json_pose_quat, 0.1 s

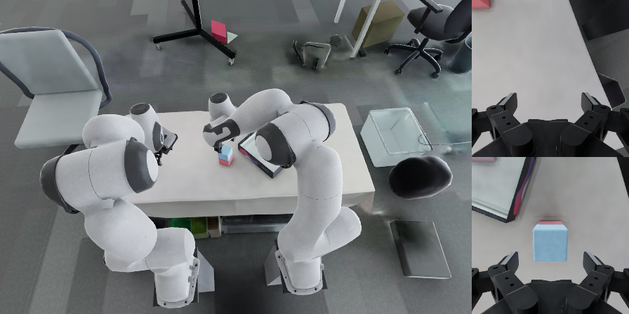R 527 21 166, 0 0 -100, -88 48 0, 85. L 456 294 216, -1 -1 -100, -88 48 0, 85. Camera -162 -6 1209, 51 -2 -86, -8 -100 -2
{"right": {"position": [0.527, 0.021, 0.166], "rotation": [0.002, 0.512, -0.859, -0.002], "gripper": 0.085}, "left": {"position": [0.456, 0.294, 0.216], "rotation": [0.004, 0.512, -0.859, 0.001], "gripper": 0.085}}

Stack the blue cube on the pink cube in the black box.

{"right": {"position": [0.525, 0.018, 0.166], "rotation": [0.001, 0.513, -0.858, -0.001]}}
